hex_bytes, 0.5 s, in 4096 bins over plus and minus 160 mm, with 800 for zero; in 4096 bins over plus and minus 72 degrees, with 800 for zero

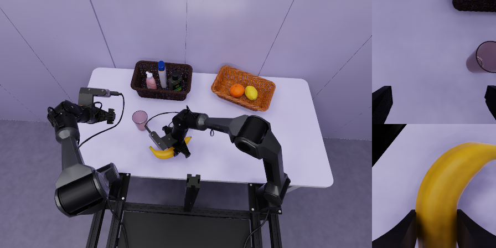R -34 891 347, -17 97 -16, -62 2 78, 36. L -314 739 430, 5 87 48, 100 0 -9, 99. Camera 953, 2 88 47, 100 -2 0

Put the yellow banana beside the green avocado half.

82680A9458087FF7F4FFF800800800800800800002
